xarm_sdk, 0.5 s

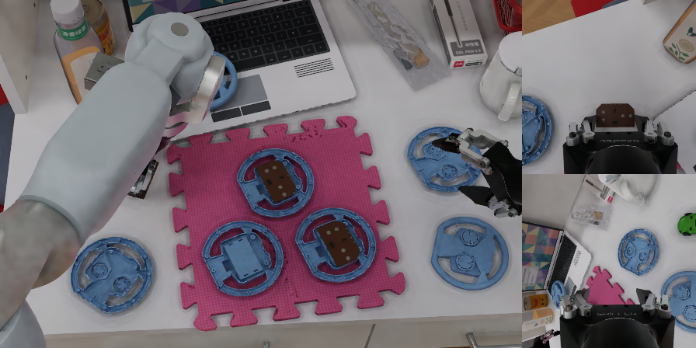R 557 -244 122, 63 35 -70, -53 -46 -71, 74. L 658 154 11, 11 23 -97, 91 -41 0, 61. Camera 86 59 1007, 48 -6 -87, -13 -99 0
right.set_servo_cartesian([556.7, -244.2, 121.6, -134.5, -6.0, -55.3])
right.set_gripper_position(614)
left.set_servo_cartesian([658.2, 154.0, 10.5, 179.9, -14.7, 65.7])
left.set_gripper_position(508)

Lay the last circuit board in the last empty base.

right.set_servo_cartesian([565.8, -240.8, 118.2, -139.8, -8.3, -57.8])
right.set_gripper_position(622)
left.set_servo_cartesian([655.4, 155.9, 7.5, 180.3, -14.6, 66.0])
left.set_gripper_position(427)
